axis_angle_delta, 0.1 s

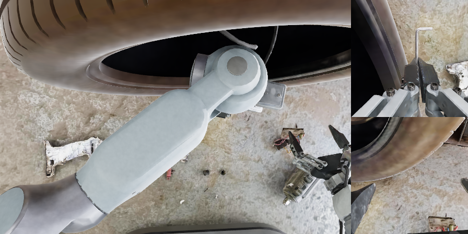R 304 -212 213, 81 11 -58, 13 -99 -2, 101. L 374 -21 155, 1 -24 -97, -98 20 -6, 3. Camera 304 201 849, 4 -16 -99, -1 -99 16

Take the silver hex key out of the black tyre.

left position: -2.9 -1.0 -2.1; rotation: 0.45 0.44 -0.78 3.1; gripper: 0.0
